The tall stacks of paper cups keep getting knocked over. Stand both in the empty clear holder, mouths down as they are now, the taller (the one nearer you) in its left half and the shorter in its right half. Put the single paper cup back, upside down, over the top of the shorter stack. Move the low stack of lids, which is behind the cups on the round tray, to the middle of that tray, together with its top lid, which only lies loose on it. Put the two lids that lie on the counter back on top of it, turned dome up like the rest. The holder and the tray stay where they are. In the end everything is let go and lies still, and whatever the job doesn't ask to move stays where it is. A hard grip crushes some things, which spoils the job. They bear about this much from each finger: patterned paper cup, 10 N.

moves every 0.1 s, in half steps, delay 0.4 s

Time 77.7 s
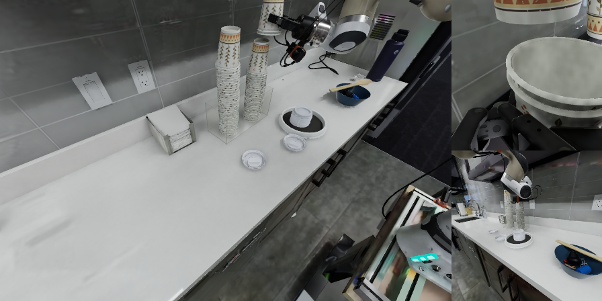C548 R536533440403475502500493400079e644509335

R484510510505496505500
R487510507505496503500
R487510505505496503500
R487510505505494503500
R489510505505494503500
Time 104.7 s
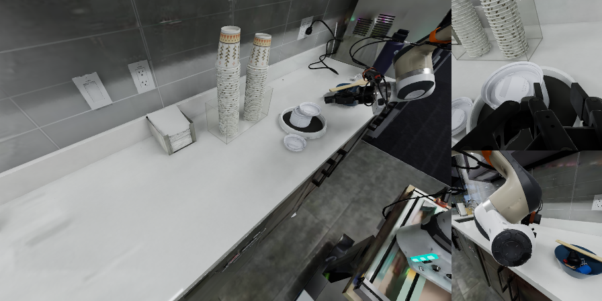C548 R620613433408529525533528590034e664507336

R482498470502498514500
R487496472501498512500
R487494474501498512500
R487496474499498513500
R487498472499498513500
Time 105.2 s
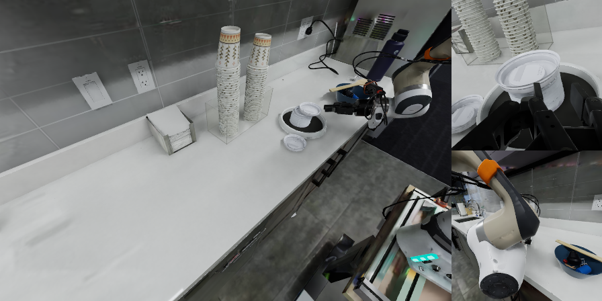C548 R619619426405518525530530591034e666510340

R487500472499498513500
R489498474501498512500
R493494479454504522500
R496492483413510531500
R498488486415510530500
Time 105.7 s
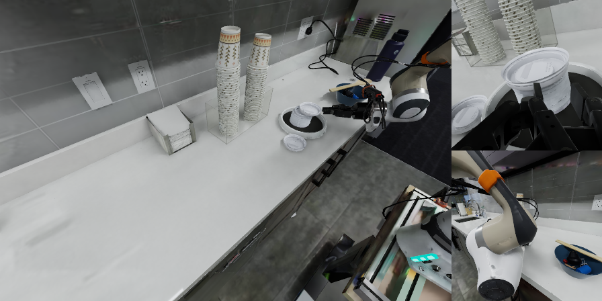C548 R617620424404515525529530591034e666511342

R497484488395512535500
R497484488382512538500
R497484486401510532500
R498486486389510535500
R498486484379510537500
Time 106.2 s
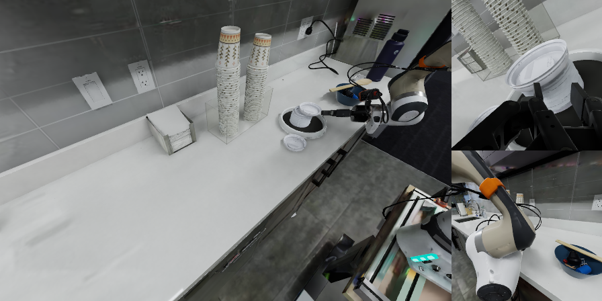C548 R616622423404513525528559575034e666512343

R498486484399508532500
R497486482434504523500
R497486480467498515500
R497486480482496511500
R497486480490496509500
